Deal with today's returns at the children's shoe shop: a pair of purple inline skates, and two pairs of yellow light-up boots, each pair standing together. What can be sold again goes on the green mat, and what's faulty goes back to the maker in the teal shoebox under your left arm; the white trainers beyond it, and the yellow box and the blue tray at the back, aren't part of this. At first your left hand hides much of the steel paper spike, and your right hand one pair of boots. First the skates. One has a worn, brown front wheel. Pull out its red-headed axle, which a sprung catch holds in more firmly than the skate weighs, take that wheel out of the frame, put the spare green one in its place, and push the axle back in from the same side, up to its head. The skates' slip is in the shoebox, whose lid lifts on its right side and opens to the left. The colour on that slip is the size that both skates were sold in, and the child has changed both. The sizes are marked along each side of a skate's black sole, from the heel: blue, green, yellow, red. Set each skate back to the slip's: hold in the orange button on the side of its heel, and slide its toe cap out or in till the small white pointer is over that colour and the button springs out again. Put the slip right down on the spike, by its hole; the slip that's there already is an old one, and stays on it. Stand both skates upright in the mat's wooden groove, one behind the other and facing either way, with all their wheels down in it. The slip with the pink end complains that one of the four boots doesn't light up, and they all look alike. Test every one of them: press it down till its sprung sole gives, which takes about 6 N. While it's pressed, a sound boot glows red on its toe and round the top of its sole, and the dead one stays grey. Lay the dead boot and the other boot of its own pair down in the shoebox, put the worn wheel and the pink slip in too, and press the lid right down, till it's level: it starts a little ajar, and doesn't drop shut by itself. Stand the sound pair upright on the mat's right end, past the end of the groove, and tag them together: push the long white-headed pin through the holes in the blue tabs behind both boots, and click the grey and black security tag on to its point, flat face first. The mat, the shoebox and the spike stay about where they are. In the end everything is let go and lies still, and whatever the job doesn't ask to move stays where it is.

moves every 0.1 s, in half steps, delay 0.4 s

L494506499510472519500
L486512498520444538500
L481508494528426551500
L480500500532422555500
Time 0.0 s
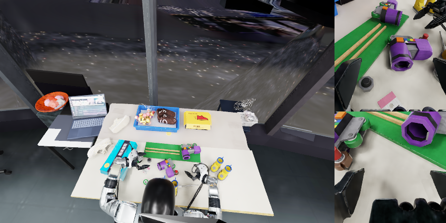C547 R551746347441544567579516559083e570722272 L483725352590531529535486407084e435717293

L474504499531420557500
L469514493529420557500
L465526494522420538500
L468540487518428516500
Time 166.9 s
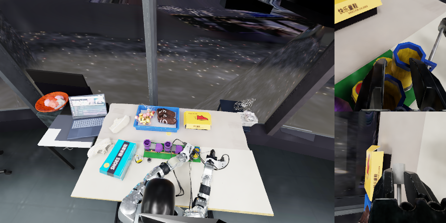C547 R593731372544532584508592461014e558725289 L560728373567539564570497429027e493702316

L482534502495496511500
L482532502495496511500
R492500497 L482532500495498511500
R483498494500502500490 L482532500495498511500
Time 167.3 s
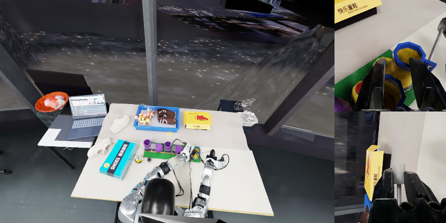C547 R593732372544532584508592461014e558725289 L560728373567539563570497428027e493702316

R479496490 L480534502495498513500
R477496491500504498490 L482534502493498513500
R477496491 L482534502493498513500
R477496493 L482532500495496511500
R479498492502502498490 L482532500495496511500
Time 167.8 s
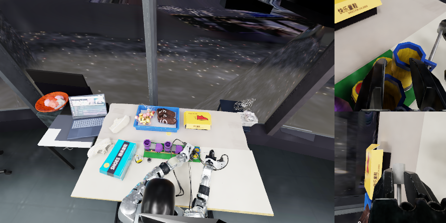C547 R591732372544532584507592461014e557726288 L560728373567539564570497428027e493702316

R483498494 L482532502495496511500
R487500495 L482534502493498511500
R490500497 L482532500495498511500
R492500497 L482532500495498511500
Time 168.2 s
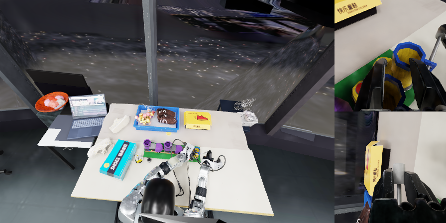C547 R587731370545532583507592461014e554728287 L560728373567539563570497428027e493701316

R492500497 L482532502495496511500
R490502499 L482534502493498513500
R490502497 L482534502493498513500
R490500497 L482532500495498511500
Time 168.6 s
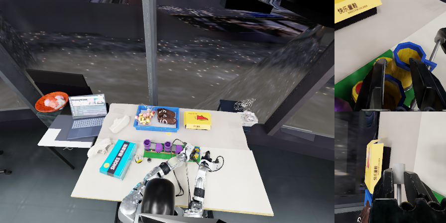C547 R584731370546531583507592461014e552729286 L560728373567539564570497428027e493702316

R490498497 L482532500495496511500
R494498497 L480532502495496511500
R496500496 L482534500493498511500
R496502498 L482534502493498511500
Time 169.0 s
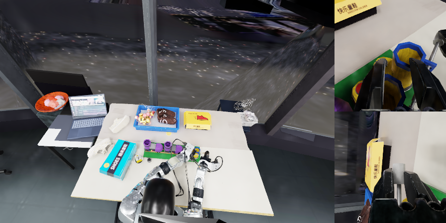C547 R583731369546531583508592461014e551729286 L560728373567539563570497428027e493701316

R496506498498502502490 L482534502493498511500
R496504500 L482534502495496511500
R496498502 L482532500495496511500
R494500503 L482530500495496511500
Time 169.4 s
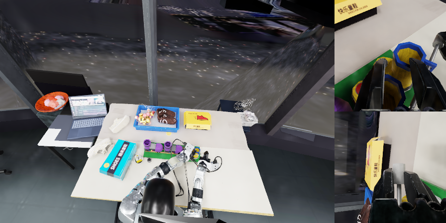C547 R581731369546531583508592461014e550730286 L560728373567539564570497428027e493702316

R492504503 L482532500495496511500
R494500499 L482534500493498511500
R494494497 L482532502493498511500
R494500497 L482534500493498511500
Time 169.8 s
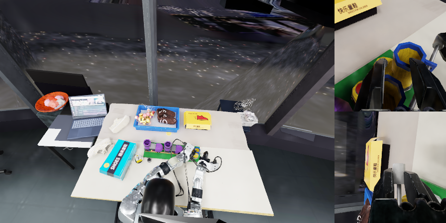C547 R581731369547532582506592461014e550730286 L560728373567539564570497428028e493702316

R496508498 L482532502495498511500
R490506499 L482532500495498511500
R486502500 L482534502495498511500
R488500499 L482534500495498511500
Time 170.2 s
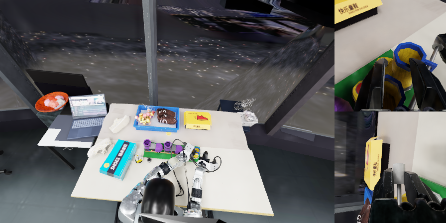C547 R580731369546533582506592460014e550730286 L560728373567539564570497429028e493702316

R494500501 L482534502495496511500
L484532500495498511500
L482534500493496513500
L482532500493498511500
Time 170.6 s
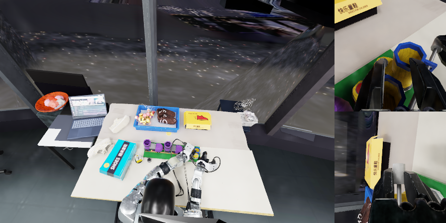C547 R579731368546532583506592461014e549730285 L560728373567539563570497428028e493702316

L482534500493498513500
L482534500493498511500
L482534502495496511500
R494500499 L482532500495498511500
R488500497 L482532502495498511500
R483500496 L482534500493498511500
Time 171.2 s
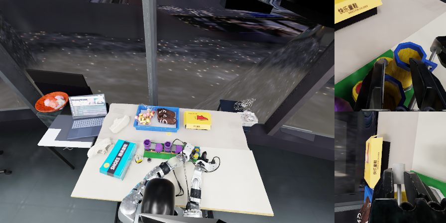C547 R578731368546532582506592461014e548730285 L560728373567539564570497428028e493702316

R481500496 L482534500493498511500
R485500496 L488516499497498508500
R492500497 L492502501497498506500
R496500498 L487488491498500504500
L484476484500500500500
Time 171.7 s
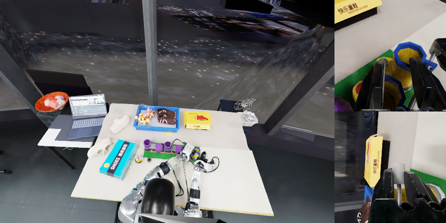C547 R577731368547532582506592461014e548731285 L560728373567539564570497428028e493702316

L453470461500508500500
L433464441500516502500
L400476433497536512515
L391488428494552519515
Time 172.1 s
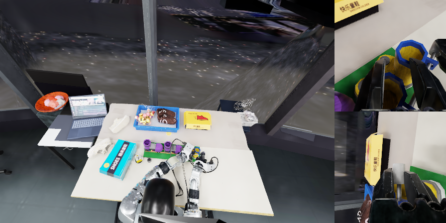C547 R576731368547532582507592461014e547731285 L558728372565541564571498429028e490703317

L374504440489564525509
L374516440485570528500
L368528450488574538500
L365530463495578541500
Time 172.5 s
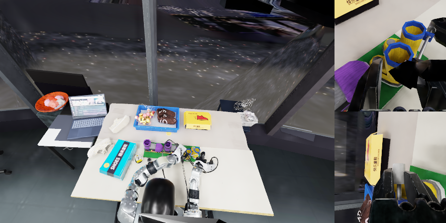C547 R575731368546532582506592461014e547731285 L542725366569545556563500422038e472707320

L367536485500572554500
L367546503503562566500
L373556520507546582500
L375562534510536589500
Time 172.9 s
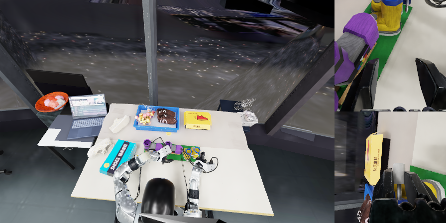C547 R575731368546532582507592461014e547731285 L519728357575562521526501404042e451699320

L378562542513528595500
L380560544513528597500
L413536534509514565500
L448512524508504533500
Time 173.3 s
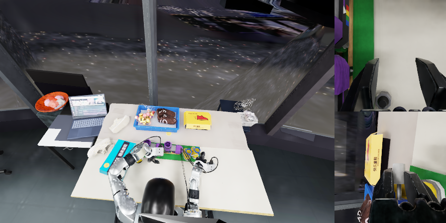C547 R575731368546532582507592461014e547731285 L499735356549587497487504401042e449690321

L474496515505496509500
L487492512504496504500
L489492511
L489492511
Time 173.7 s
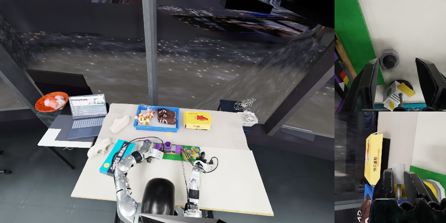C547 R575731368546532582507592460014e547731285 L485744360505600497469499405042e457688324

L491492509
L495496507
L496498504
hold
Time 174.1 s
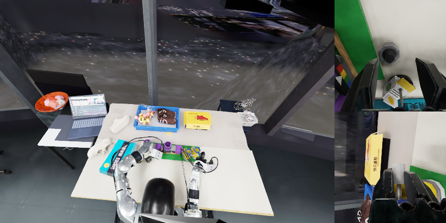C547 R575731368546532582507592460014e547731285 L483744361503600498469499405042e457688324

hold
hold
L500522504503496512500
L499544508506492521500
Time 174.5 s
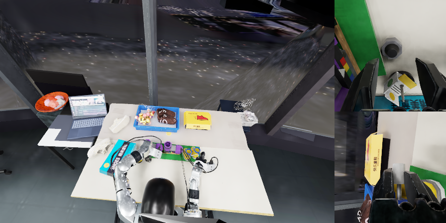C547 R575731368546532582507592460014e547731285 L482744362502600500471500404042e457687324

L496544504506492519500
L490534499503494512500
L489518489
L494514481
L495508474
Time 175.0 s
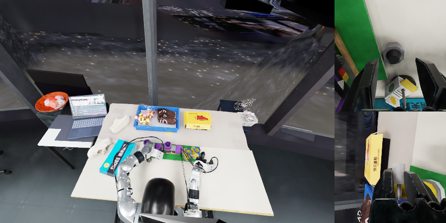C547 R575731368546532582507592460014e547731285 L483747362496600501472500404042e460689325

L493508473
L496510482
L501514492
L504516498
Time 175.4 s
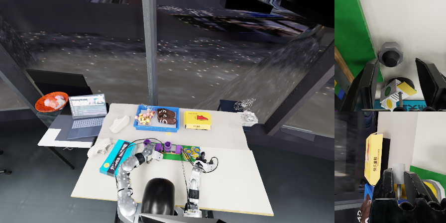C547 R575731368546532582507592460014e547731285 L482750361492600503474501403042e460690325

L504520498
L503520494
L503520490
L500516486494502501460
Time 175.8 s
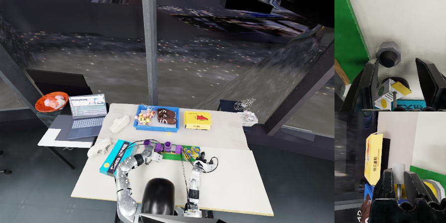C547 R575731368546532582507592460014e547731285 L481750360492600503475501403042e458690324

L500516486492502501460
L500516480490502501471
L500516482490502501471
L500516482492502501471
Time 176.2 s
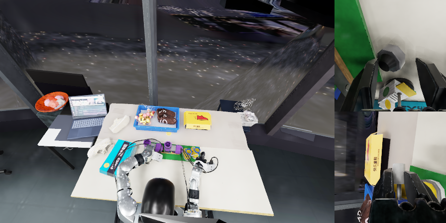C547 R575731368546532582507592460014e547731285 L481751362492599506475504403036e459690324

L500516482492502501490
L500516482492502501490
L498516482492500501490
L498516482492500501490
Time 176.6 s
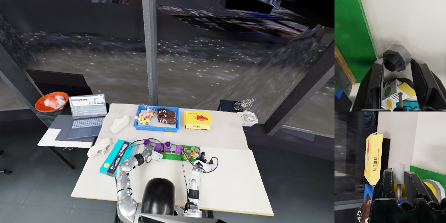C547 R575731368546532582507592460014e547731285 L481751362492599506475504403030e459690324

L500516482492502501490
L500516482492502501490
L500516482492502501490
L500516482492502501490
L498512486494500501490
L499508490
L499502494498500500490
L500498498
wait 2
L502500500502500500515
L504500500502502500515
L504500500500502500513
hold
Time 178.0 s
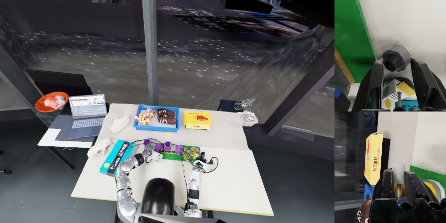C547 R575731368546532582507592460014e547731285 L481750361492600505475503403030e459690324

hold
hold
hold
hold
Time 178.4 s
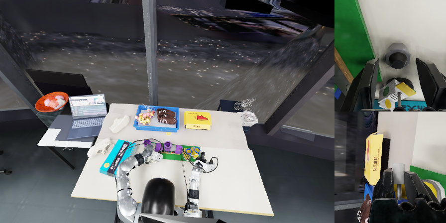C547 R575731368546532582507592460014e547731285 L481750361492600505474503403043e459690324

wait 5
L498500498498496500500
L496500496496492500500
L495502494496490498500
L497502494494490499500
L499504494496492498500
L498506496496494498500
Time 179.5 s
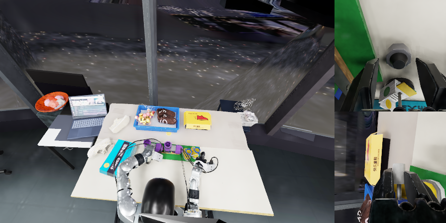C547 R575731368546532582507592460014e547731285 L481750361492600505475503403043e459690324

L500510496
L500512496
L502514496
L502512496
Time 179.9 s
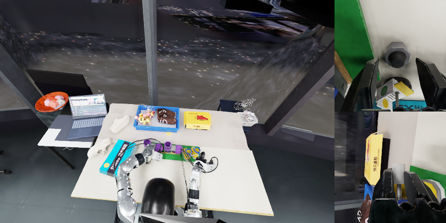C547 R575731368546532582507592460014e547731285 L481751361491600503479501402043e460690324

L502510496
L502506496
L502506496498500498460
L502506496498500498460
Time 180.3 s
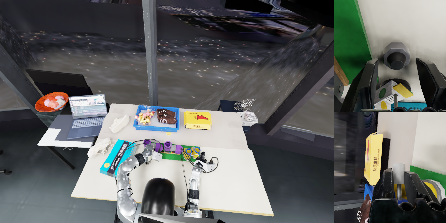C547 R575731368546532582507592460014e547731285 L480752361491600502480500402043e460691324

L500506496498498498471
L500504496500498498471
L500504496500500500471
L500504496
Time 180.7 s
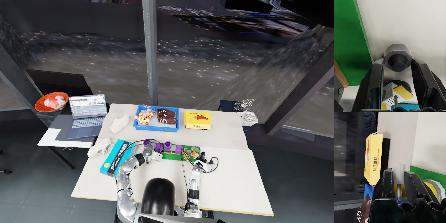C547 R575731368546532582507592460014e547731285 L480752361491600502480500402029e460691324

L500504496
L500504496
L500504496
L500504496
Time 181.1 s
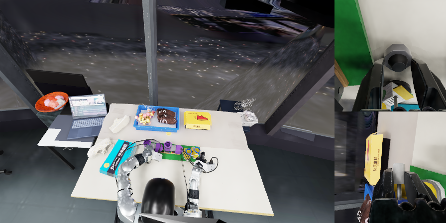C547 R575731368546532582507592460014e547731285 L480752361492600503481501402029e460692324

L500504496
L500504496
L500504496
L508482495497498488490
L517462492498494478490
L543456489496486448490
L563458489498480428490
L581464489500478409490
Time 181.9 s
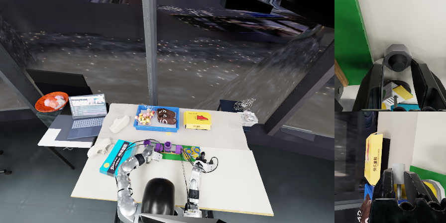C547 R575731368546532582507592460014e547731285 L480752361492600503481501402029e459691324

L593464489501478403490
L610454498503480403490
L621442504506482407490
L630434510510484412490
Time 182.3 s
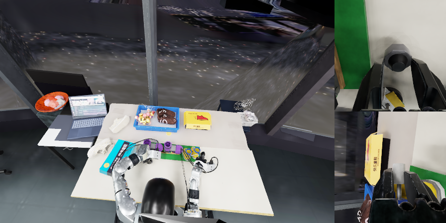C547 R575731368546532582507592460014e547731285 L486748358521598500492502400029e452692322

L634432509510486414490
L634430509510486414490
L630432512511486416490
L612438514510486426490
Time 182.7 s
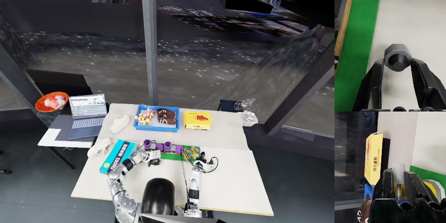C547 R575731368546532582507592460014e547731285 L503745357568573506507502400029e446701317

L596446515509486439490
L566462517506490461490
L548476513506496481490
L523488509505498493490
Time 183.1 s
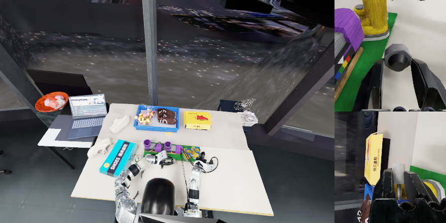C547 R575731368546532582507592460014e547731285 L527738356593533515516500401029e454712315

L514488502506502497490e514504498
L506488499
L504490498
L503494494
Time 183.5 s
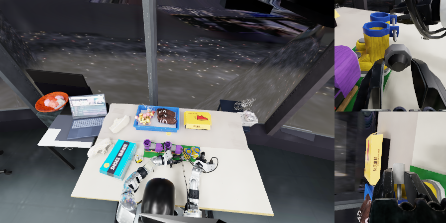C547 R575731368546532582507592460014e547731285 L538733359597512521522497402029e464717314

L505494491
L505494493
L504498496
hold
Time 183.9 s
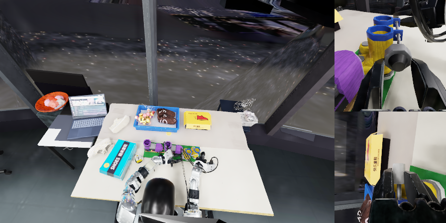C547 R575731368546532582507592460014e547731285 L539732360597511522523498403029e465717314

hold
hold
hold
hold
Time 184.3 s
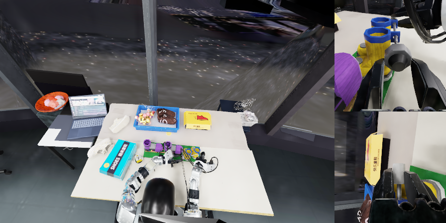C547 R575731368546532582507592460014e547731285 L539732359597511521522499402029e465718314

L502498502
L504500504
L506500503
L507498505
R496500500 L505496506
R494500499 L502496504
R490500499 L498498504
R488498497 L498496504
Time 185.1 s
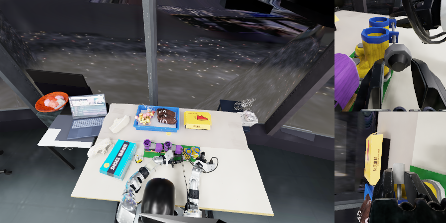C547 R575731368546532582507592460014e547731285 L540732359597511521521498402029e466718314

R488500497 L498498504
R490500497 L498498504
R494500499 L505500506
R496500498 L513500507
